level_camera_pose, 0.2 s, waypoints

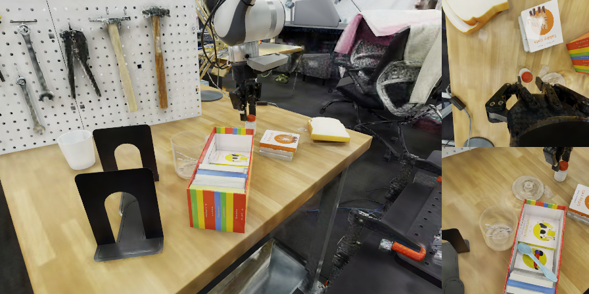R 82 318 771, 10 99 -9, -63 -1 -77, 45. Camera 382, -1 49 87, 100 1 0
R520580443510599491437499423045

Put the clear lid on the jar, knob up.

R521580443511599491436500423044
